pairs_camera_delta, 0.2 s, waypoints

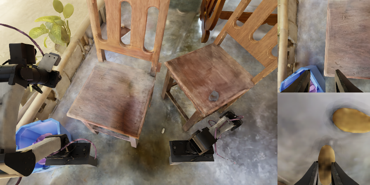R 460 398 1289, -6 50 87, -33 81 -49, 15. L -362 -67 704, 4 -6 100, 95 30 -2, 30. Camera 1367, 0 -47 -88

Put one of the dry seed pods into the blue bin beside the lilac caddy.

R: position x=+21 y=-14 z=-4 rotation rx=+1.0 ry=+1.6 rz=-0.3 grip=-5 | L: position x=+0 y=+0 z=+0 rotation rx=+0.0 ry=+0.1 rz=+0.0 grip=-1
